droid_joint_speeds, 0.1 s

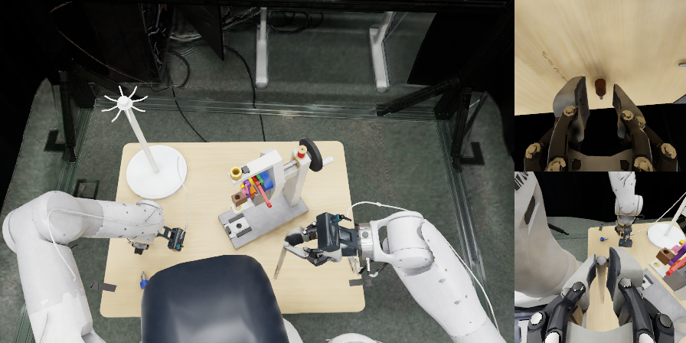R joints -134 -9 146 -132 25 -48 44, 255 -132 423, 4 97 -24, 100 -5 -5, 12. L joints -12 -69 64 -95 25 -21 -35, 377 286 23, 4 25 -97, -99 16 1, 27. Camera 17 -44 1255, 44 -3 -90, -1 -100 2

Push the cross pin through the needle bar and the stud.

[0.00, 0.00, 0.00, 0.00, 0.00, 0.00, 0.00, 1.00, 0.06, -0.01, 0.00, 0.05, 0.02, 0.01, 0.03, 0.78]
